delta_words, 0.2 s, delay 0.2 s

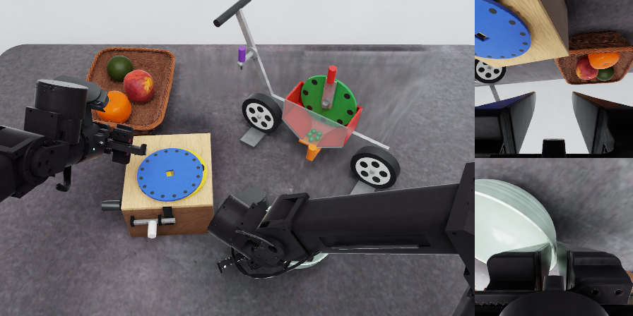R 58 705 375, 3 87 49, -91 22 -35, 5. L -201 562 506, 22 65 73, -96 0 28, 41. Camera 753, 1 78 63, 100 -1 0

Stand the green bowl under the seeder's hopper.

R right 13 up 3 away 70 tipaway 1 tipright 1 close 5 L right 0 close 1
